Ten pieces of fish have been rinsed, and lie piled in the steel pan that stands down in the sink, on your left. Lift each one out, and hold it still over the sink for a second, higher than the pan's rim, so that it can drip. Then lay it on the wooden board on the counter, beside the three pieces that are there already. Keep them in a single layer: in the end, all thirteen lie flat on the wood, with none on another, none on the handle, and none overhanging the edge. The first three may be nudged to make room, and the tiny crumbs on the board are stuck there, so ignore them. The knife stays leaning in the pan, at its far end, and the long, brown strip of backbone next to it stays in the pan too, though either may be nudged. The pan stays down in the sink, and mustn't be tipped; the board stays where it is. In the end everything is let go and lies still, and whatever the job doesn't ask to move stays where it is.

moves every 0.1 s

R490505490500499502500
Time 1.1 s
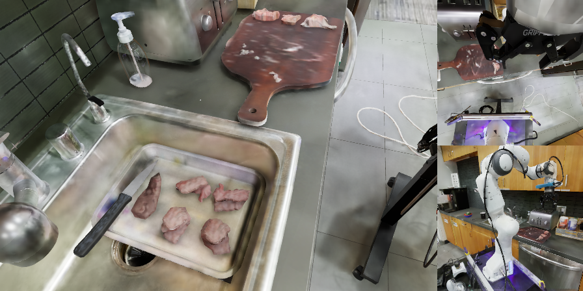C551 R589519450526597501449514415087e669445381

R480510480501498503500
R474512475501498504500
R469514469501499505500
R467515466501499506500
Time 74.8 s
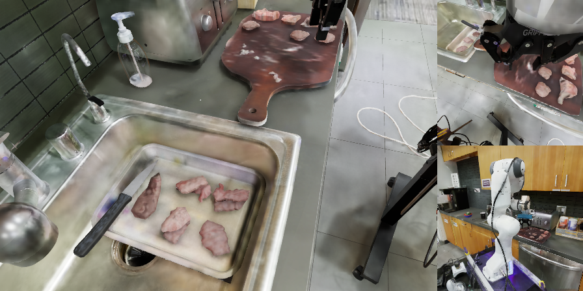C551 R549585397497600500504500400059e643447388

R465508465495493502500
R463509464496492502500
R460509460496491503500
R466509466497493502500
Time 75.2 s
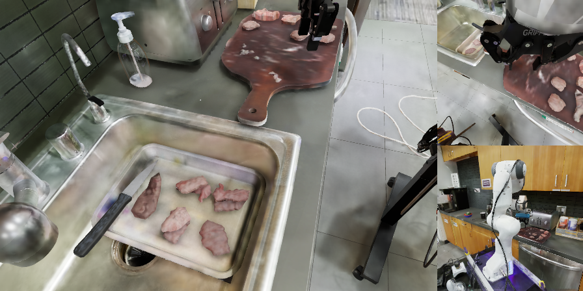C551 R542585388495600498511498401059e638449389

R465510466497493502500
R463510465497493502500
R459511461497492503500
R465511467497493502500
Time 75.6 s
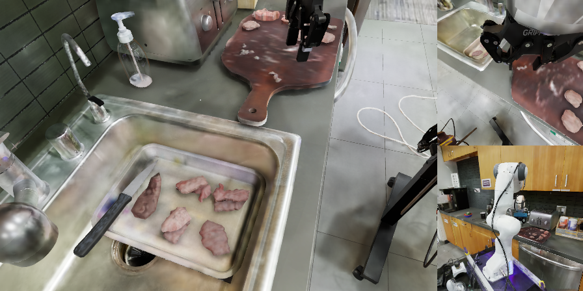C551 R534585379493600496519498402059e633451389

R465511465497493502500
R464511464497493502500
R460511460497492503500
R466511466498494502500
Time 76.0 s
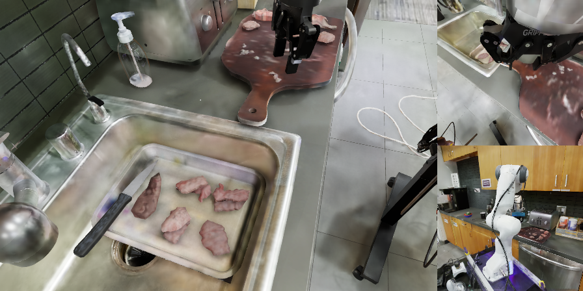C551 R527586370491599495526497403059e627453389

R465512464498493502500
R464513463498493502500
R460513459497492503500
R467513466497494502500
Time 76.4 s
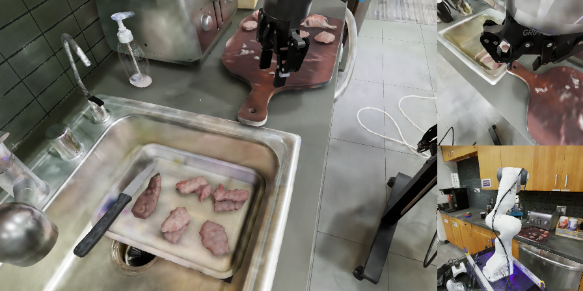C551 R520586360489599493533497406059e621457389

R466513465497493502500
R464514464498493502500
R461513459498491502500
R467514466498493501500
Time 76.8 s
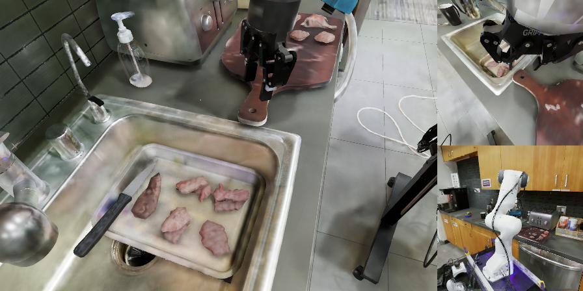C551 R512586351486599491540497408059e616460388

R467515465498493501500
R467516464498492500500
R464515460499491501500
R470515467499493500500
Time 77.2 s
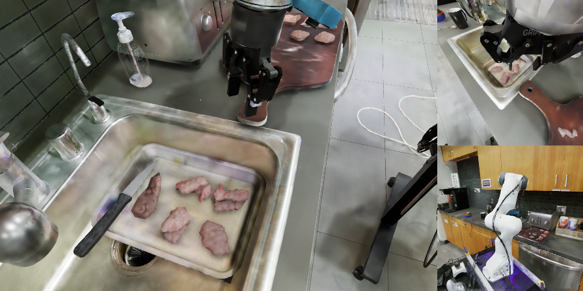C551 R504587342484598488545497411059e610465387

R469517466499492500500
R468519465499491500500
R464520462500490500500
R471520468500491500500
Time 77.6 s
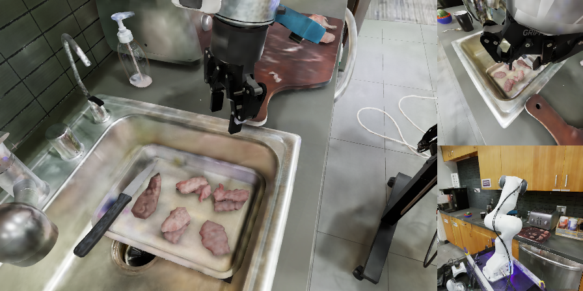C551 R497587333482597486550497414059e604471384

R469525468500490500500
R468530468500490500500
R464534466500489501500
R470532472500491500500
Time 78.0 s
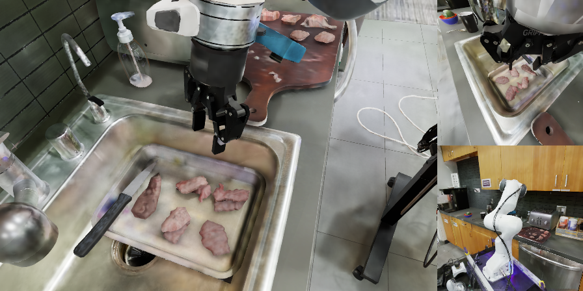C551 R489590324481597484556497417059e598478382

R470538474501490500500
R471542476501490501500
R470544477501489501500
R477539482501491500500
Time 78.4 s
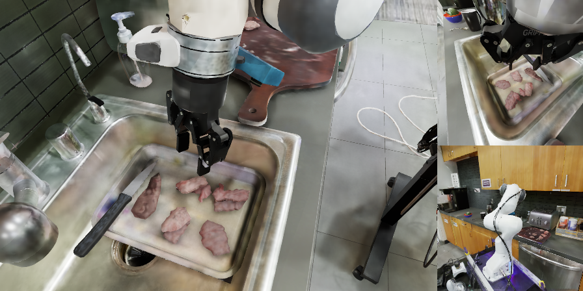C551 R483596318481596481562497421059e592487379

R480538485502492500500
R482536488502493500500
R484534488502493501500
R487533489502493501500
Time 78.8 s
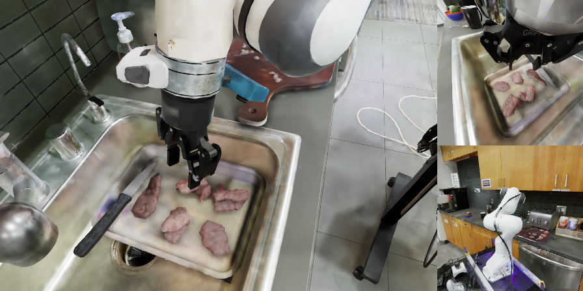C551 R479601315481596480565497424059e589494378

R489531490502493500500
R491529491502494500500
R492528492502494500500
R493528492503494500500
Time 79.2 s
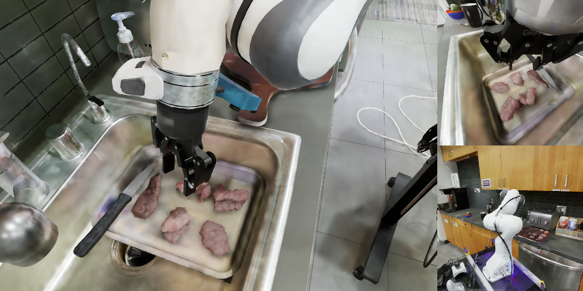C551 R476604314480596479567497426059e587498377

R494528492503494500500
R495527492503495500500
R497525493503495500500
R498523495503496500500
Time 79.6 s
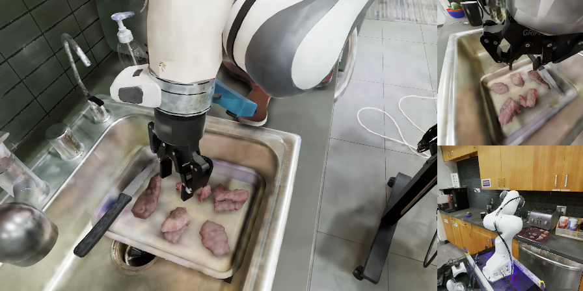C551 R475607313480596478568498427059e586501376

R499521496503496499500
R500519497503496499500
R500519496503496499500
R501519496503496499500
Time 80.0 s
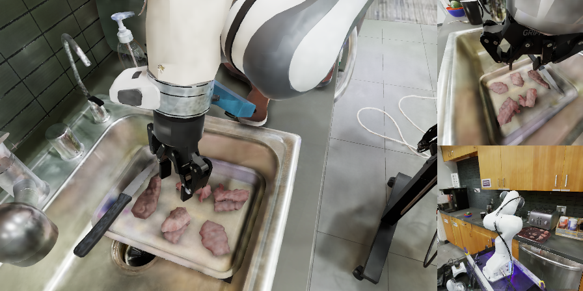C551 R475608313480596479569498427059e586502375

R501518495502497500500
R500513496
R499506498
R498500500
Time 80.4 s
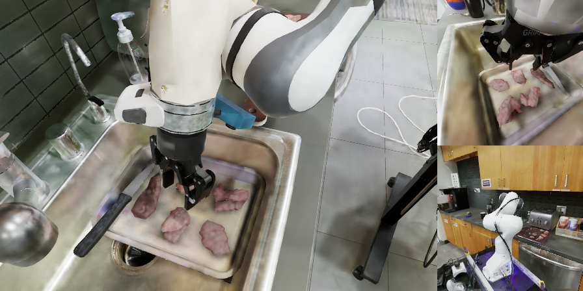C551 R475613312481596481571500429059e585505373

R498497501
R499496501
R501498501
R502499500
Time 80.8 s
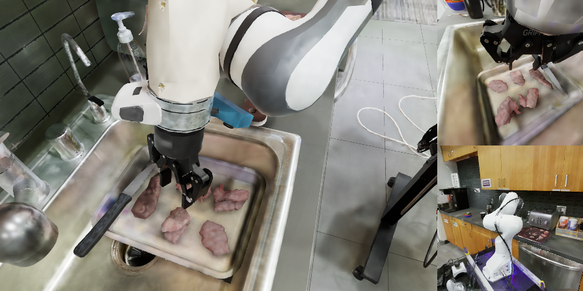C551 R474612312480596481570500429059e585506373

R503499500
R503499500
R503499500
R503499500
R503499500
R500514498
R498528496
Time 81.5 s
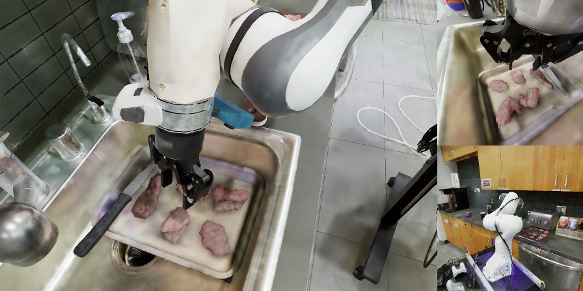C551 R475612312481596480570499429059e585506373

R496529495
R492538493
R487543490
R484541488
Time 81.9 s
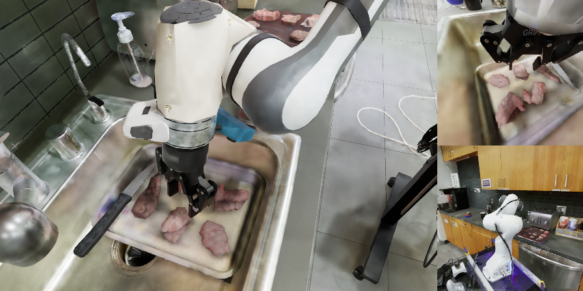C551 R476622311483596480570498429059e584512372

R483539488
R483530489
R485522492
R487513494
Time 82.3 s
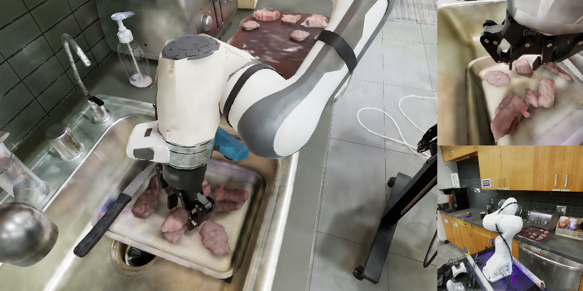C551 R474631309482596479570498429059e583521369

R489507496
R491504497
R492503498
R494504498
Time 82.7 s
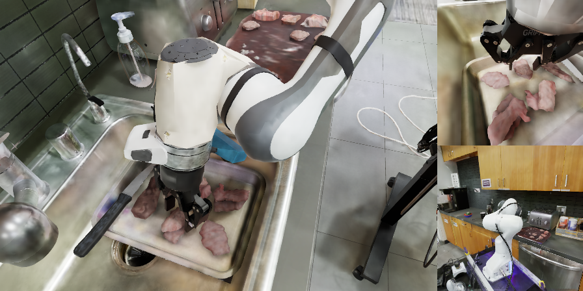C551 R472631309481596479570499429059e583523368

R495504498
R496504498501500499460
R497502499501500499460
R496500500500500500460
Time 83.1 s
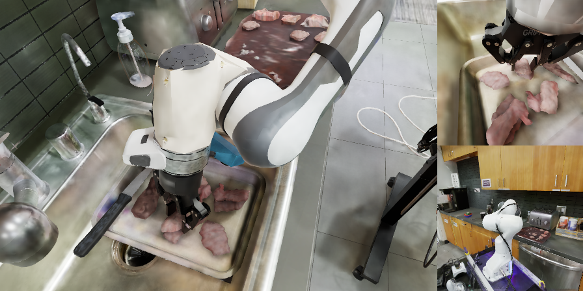C551 R472632308481596480570499429042e584526367

R497499501500500500460
R499499502500500500464
R501500502500500500468
R501499501500500500468
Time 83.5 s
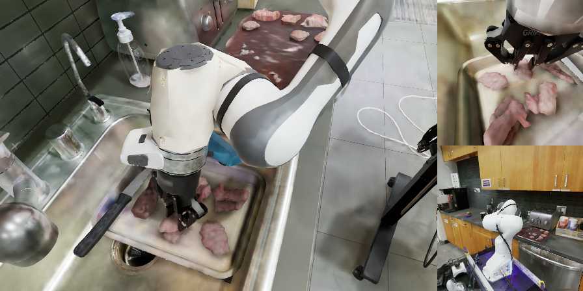C551 R471632308481596480570499429034e584526367

R501499501500500500468
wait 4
R501488501
R501477501
R503459502500502500490
R506444505500505499490
R514436515500510498490
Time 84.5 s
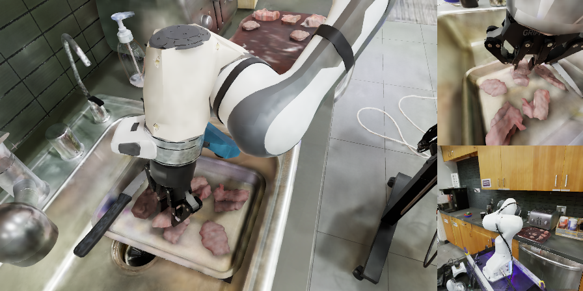C551 R469623308479596480569500428034e584520368

R523434525500514497490
R533441538501516497490
R540447547501517497490
R545453552501518498490
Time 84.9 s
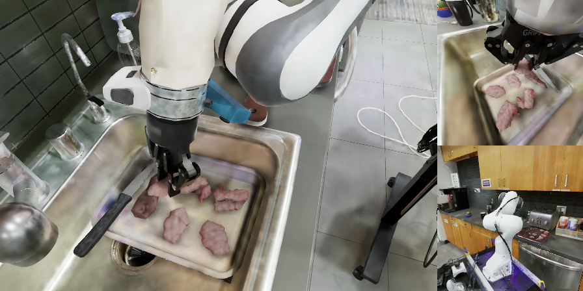C551 R472606316478596482559499419034e587501373

R548456554501518498490
R548460550501517499490
R546461545500516499490
R537472529500511500490
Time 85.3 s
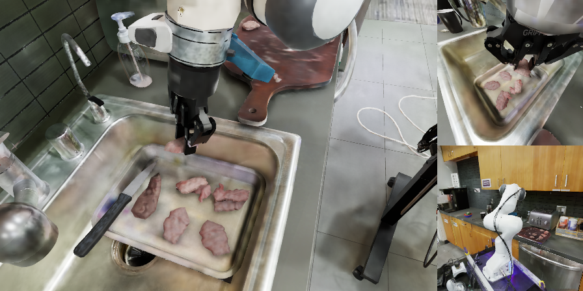C551 R480595331477596487546499411034e594484379

R529482516500507500490
R520491505500504500490
R514496499499503500490
R509497497
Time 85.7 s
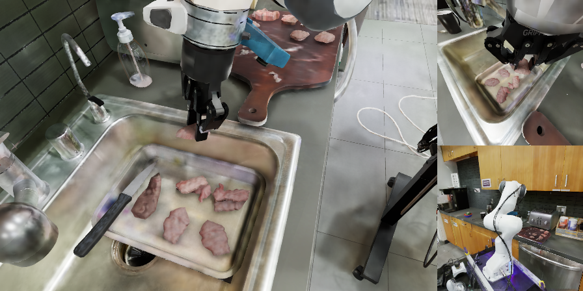C551 R485593334477597488543499410034e597478381

R506496497
R505495498
R504495499
R502496500
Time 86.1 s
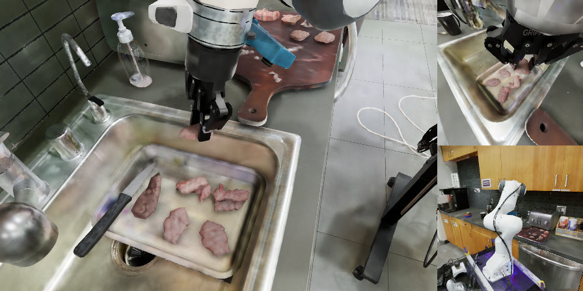C551 R486592333476596488542499409034e598477381

R501498500
hold
hold
R499501499
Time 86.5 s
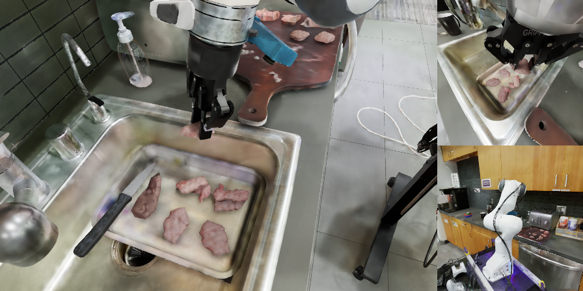C551 R487592334476596488541499409034e599476381

R498501498
R498501498
R498501499
R498502499
R498502500
R498502500
R498502499
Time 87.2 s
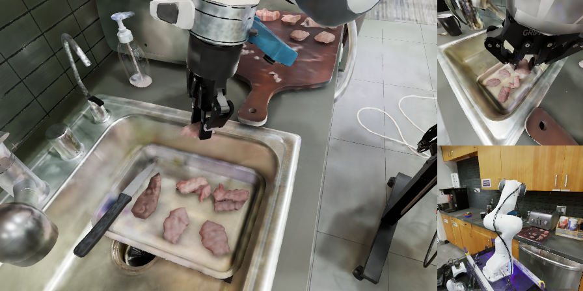C551 R487592334476596488541499409034e599476381

R498502499
R498502499
R498501499
R498501500
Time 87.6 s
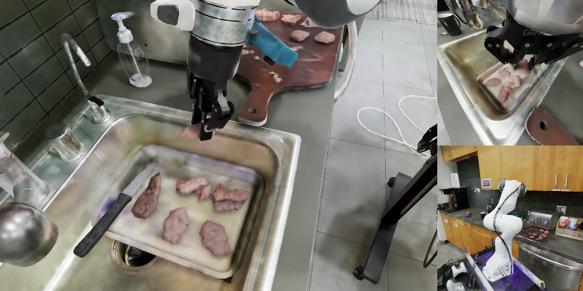C551 R487592333476596487542498409034e599477381

R498500500
R498500500
hold
hold
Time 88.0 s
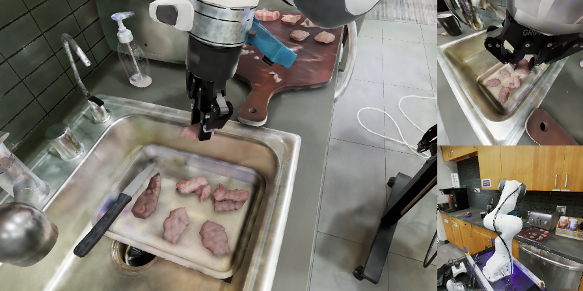C551 R486592333476596487541498409034e599477381

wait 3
R507499514501502500490
R514498527501505500490
R517497533501507500490
R524495541501509500490
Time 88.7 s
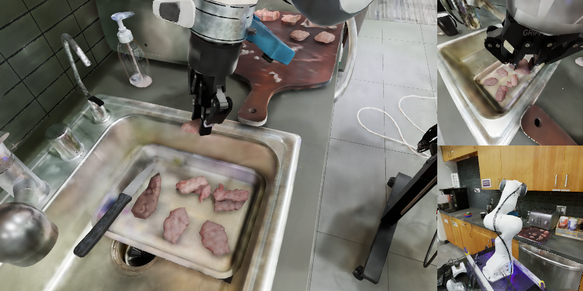C551 R487593338476596488539498408034e599476383

R530491545502510500490
R534489548502511499490
R530489537502509499490
R531488537502510499490
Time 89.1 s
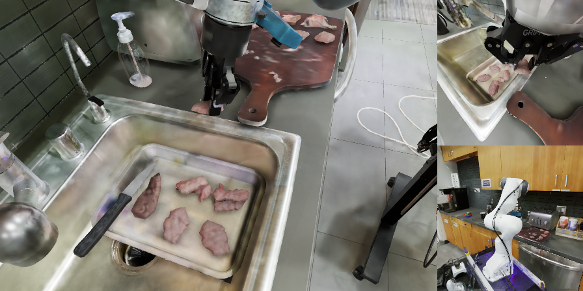C551 R491593350476597491532499405034e603472387

R532489538501511500490
R535490543501512500490
R530491534501510500490
R532490537501510499490
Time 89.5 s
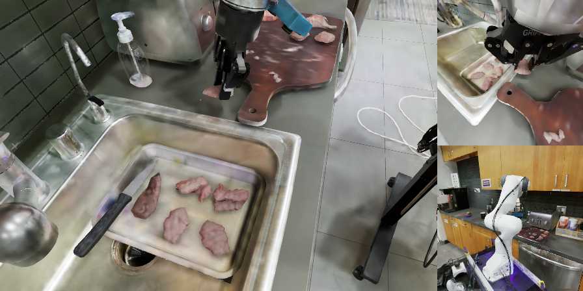C551 R496592360475597494526500403034e607467389

R532489538500511499490
R534489543500512499490
R529489534500510500490
R530489536500511500490
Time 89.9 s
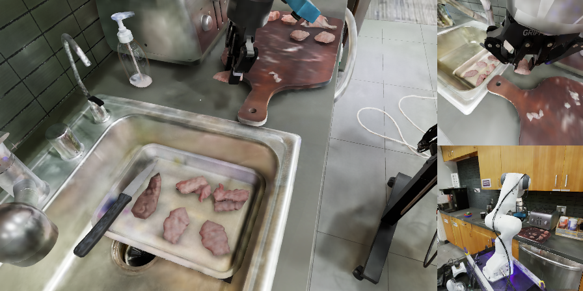C551 R501591371475597496518501402034e612464391

R531489536500511500490
R534489541500513500490
R529490533500510500490
R530490535501511500490
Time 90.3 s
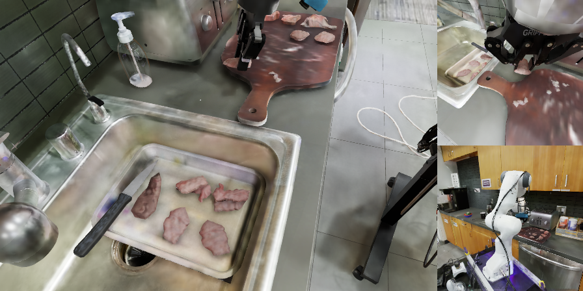C551 R506590380476597498512501401034e616461393

R531489536500511500490
R533489541500512500490
R528489532500510500490
R529489534500510500490
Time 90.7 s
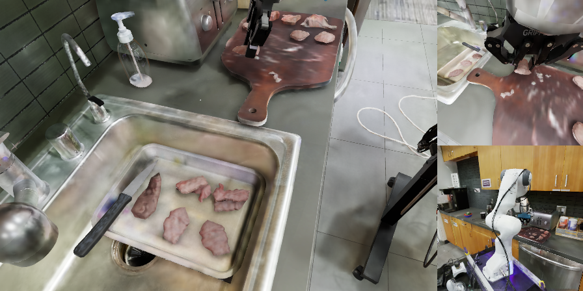C551 R512589392476597501503502400034e620458394

R530489535500511500490
R532489540500512500490
R528490532500510500490
R528490533501510501490
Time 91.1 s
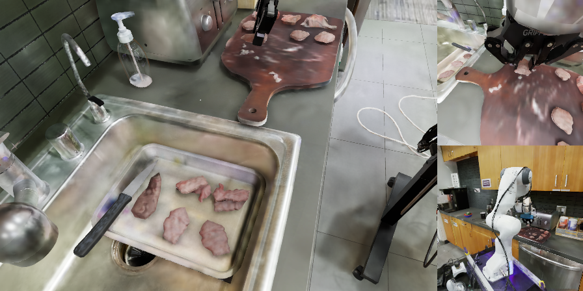C551 R517588402477597504495503400034e624456395

R529490534500510501490
R532490539500511501490
R528490531500510500490
R528490533500510500490
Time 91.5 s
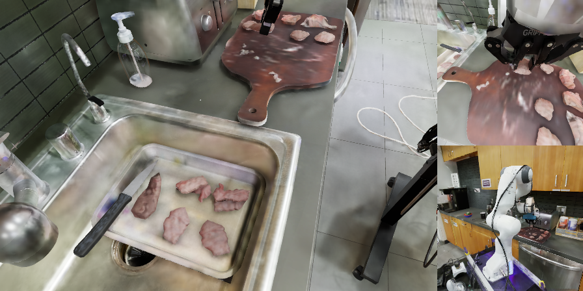C551 R522588412478597506487503401034e627454397

R529491534500510500490
R532491539500511500490
R532501540500511500490
R530507535501511500490
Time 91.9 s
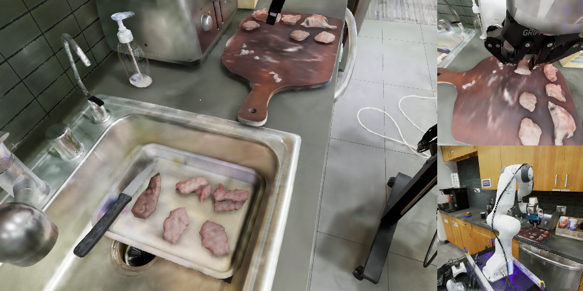C551 R528588424479597509478504402034e629454398

R526512528500510501490
R519509517500507501490
R513512510500505501490
R509514506500504501490
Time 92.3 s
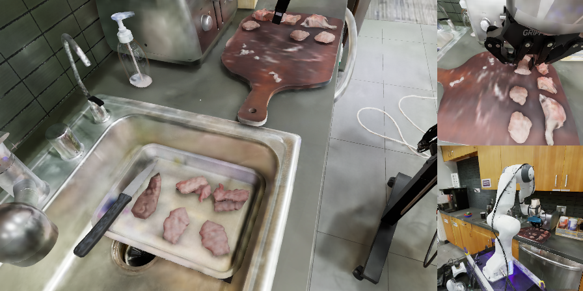C551 R532591429479597510474504404034e629454400

R507516505500503501490
R507516505501503501490
R507514506501503500490
R506511505501503500490
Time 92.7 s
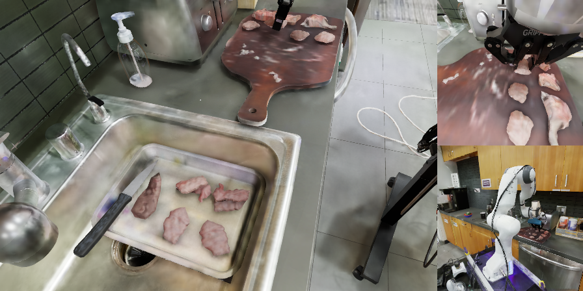C551 R533596430480597510474504404034e626456401

R505509503501503501490
R504508503501503501490
R504508502
R504506502
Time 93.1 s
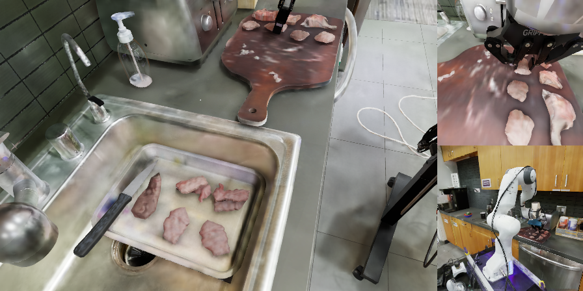C551 R533599431479597510473504404034e625457402

R504503501
R503501501
R503499502
R503498502
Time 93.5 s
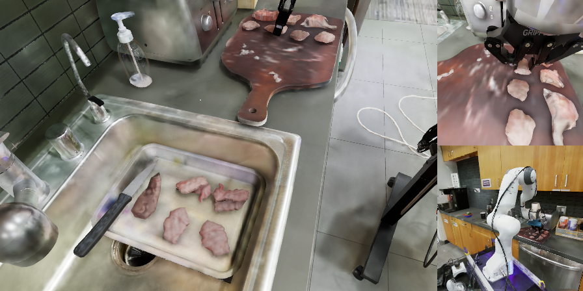C551 R533600430479597510473504404034e624457402

R503498502
R503499501
R503499500
R503499499
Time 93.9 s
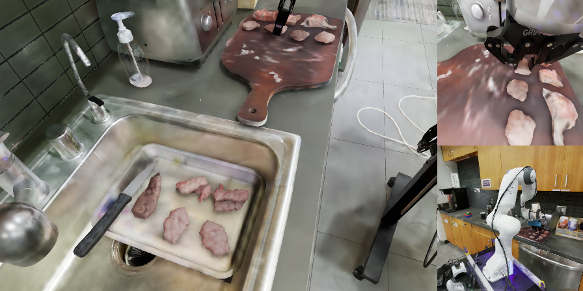C551 R533600431479597511471504404034e624457402

R503499499
R502498499
R502498500
R501497500
R501497500
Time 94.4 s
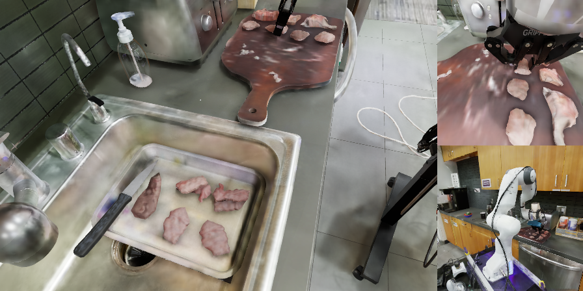C551 R534600431479597511471504404034e624457402

R501497500500500500516
R501498500500500500516
R501499500500500500516
R501500500500500500509
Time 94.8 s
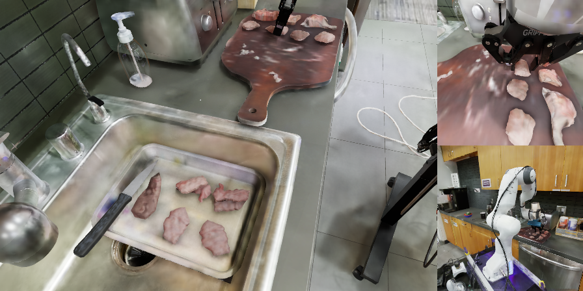C551 R534599431479597511471505404049e625457401

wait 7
R499485500
R499470499
R493457485499497499500
R489450470499494497500
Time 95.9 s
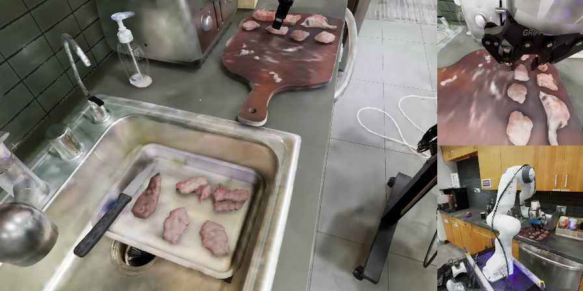C551 R532593430478597512472505404050e628455400

R485462458498493497507
R482478453498492497507
R482493452498493496506
R480503452498494496500
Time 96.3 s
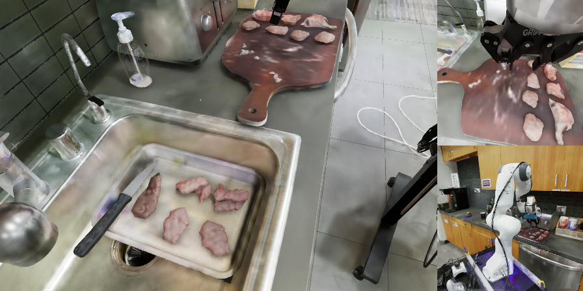C551 R528584417478597510479506402057e632452395

R478506453498495496500
R475507454498495496500
R473509455498494496500
R472510455499494496500
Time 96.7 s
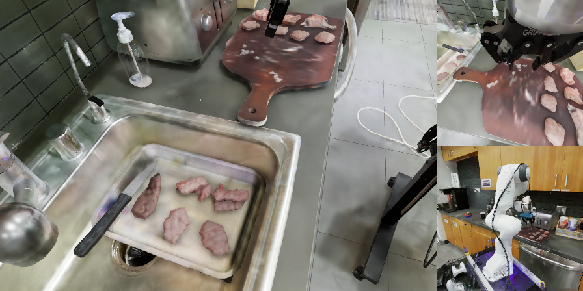C551 R523585403479598508485505401057e629453393

R472510456499494496500
R472510455499495496500
R471510454499495496500
R471510454499495497500
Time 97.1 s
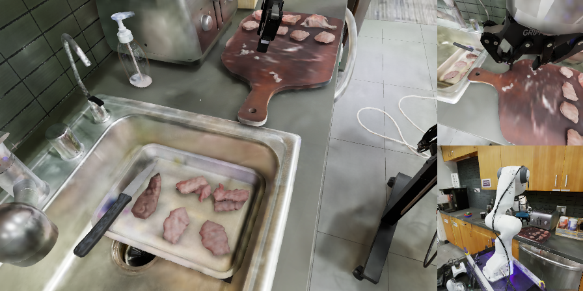C551 R517586390480598506492505400057e625455391

R471510454499495497500
R472510453499494496500
R472510454500494496500
R472510453500495496500
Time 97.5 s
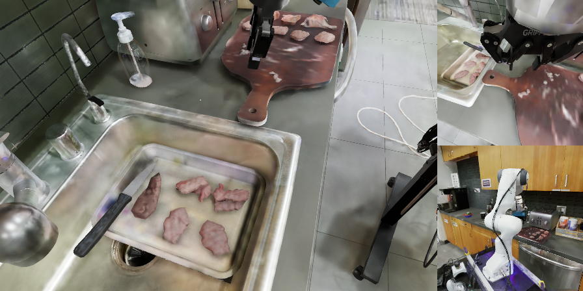C551 R511586377481598505498504400057e619458388

R471510453500495496500
R471511453499495496500
R471511453499495496500
R471511452499494496500
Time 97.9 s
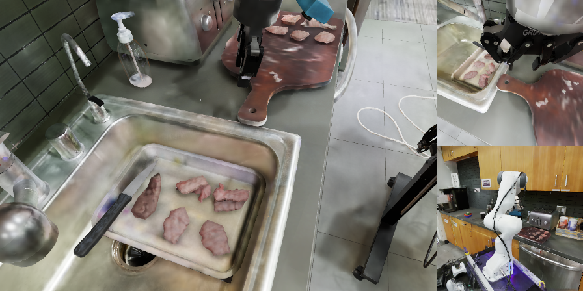C551 R505587364483598504504504400057e614462385

R471511452500494496500
R471513452500494496500
R470515452499495496500
R470517453499495496500
